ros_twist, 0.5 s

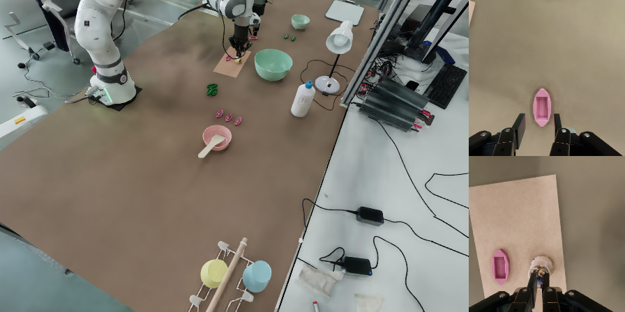R 363 16 56, -1 0 -100, 100 4 -1, 11. L 340 287 48, 0 0 -100, -47 88 0, 37. Camera 861 -1142 883, -21 53 -82, 89 45 6

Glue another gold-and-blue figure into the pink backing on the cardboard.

right_twist: {linear: {x: -0.101, y: 0.001, z: 0.021}, angular: {x: -0.01, y: -0.01, z: 0.01}}
right_gripper: {position: 0.000}
left_twist: {linear: {x: -0.002, y: 0.001, z: -0.001}, angular: {x: 0.00, y: 0.00, z: 0.00}}
left_gripper: {position: 0.037}
